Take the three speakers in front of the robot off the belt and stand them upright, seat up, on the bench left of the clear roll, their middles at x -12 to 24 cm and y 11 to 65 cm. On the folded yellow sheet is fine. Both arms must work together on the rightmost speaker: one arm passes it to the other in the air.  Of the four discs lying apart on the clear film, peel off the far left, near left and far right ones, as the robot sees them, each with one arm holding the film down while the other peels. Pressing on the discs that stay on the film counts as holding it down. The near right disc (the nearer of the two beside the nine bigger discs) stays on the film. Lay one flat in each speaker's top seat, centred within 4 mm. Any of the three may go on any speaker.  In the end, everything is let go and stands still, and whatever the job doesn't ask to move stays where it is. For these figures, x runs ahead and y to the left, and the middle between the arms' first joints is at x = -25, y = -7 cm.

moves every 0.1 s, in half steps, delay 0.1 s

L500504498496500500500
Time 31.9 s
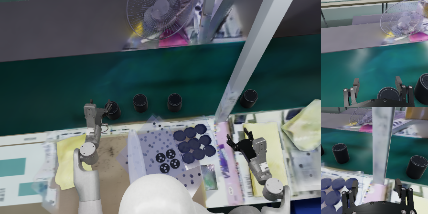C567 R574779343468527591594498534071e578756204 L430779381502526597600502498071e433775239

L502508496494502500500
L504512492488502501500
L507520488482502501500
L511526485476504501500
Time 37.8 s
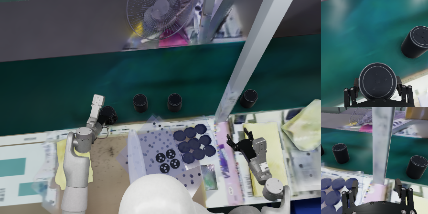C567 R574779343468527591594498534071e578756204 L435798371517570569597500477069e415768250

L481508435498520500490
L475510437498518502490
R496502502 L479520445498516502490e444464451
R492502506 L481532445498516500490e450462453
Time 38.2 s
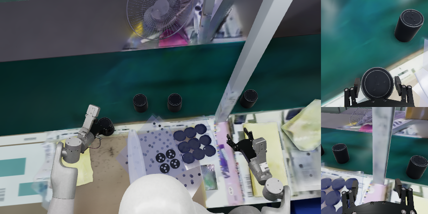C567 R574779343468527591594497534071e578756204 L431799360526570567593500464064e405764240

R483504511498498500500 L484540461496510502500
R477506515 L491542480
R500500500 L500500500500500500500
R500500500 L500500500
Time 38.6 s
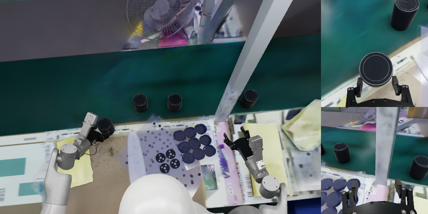C567 R572780344467528590594498535071e579757205 L429803355529570565591500459058e399759235

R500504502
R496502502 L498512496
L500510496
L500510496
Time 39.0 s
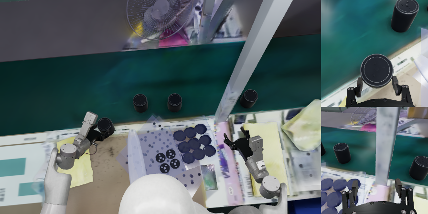C567 R572780344467528590594498535071e579757205 L429802356529569566591500459058e399759235

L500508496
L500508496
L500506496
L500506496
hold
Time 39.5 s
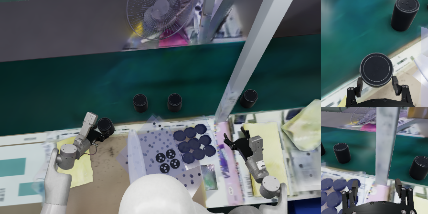C567 R572780344467528590594498535071e579757205 L429803355529570565591500459058e399760235

hold
hold
hold
L500500500500500500512
L500500500500500500512
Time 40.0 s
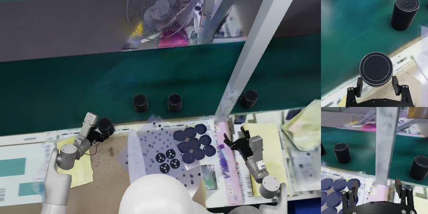C567 R572780344467528590594498535071e579757205 L429803355529570565591500459060e399760234

L500500500500500500509
hold
hold
hold
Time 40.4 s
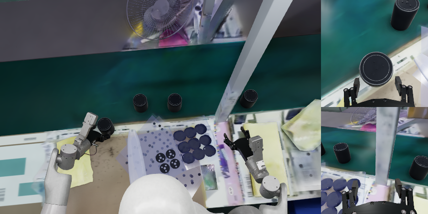C567 R572780344467528590594498535071e579757205 L429803355529570565591500459070e400760235

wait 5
L502504504
L503508510
L507508520
L511506527498500502500
L511504527
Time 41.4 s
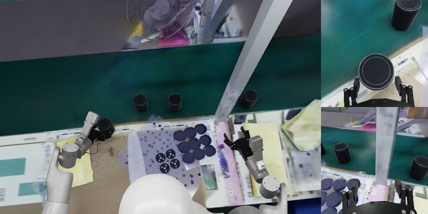C567 R572780344467528590594498535071e579757205 L430805357529571564591500459070e400760237

L511500525
L507500514
L504498508
L502498502500500498488
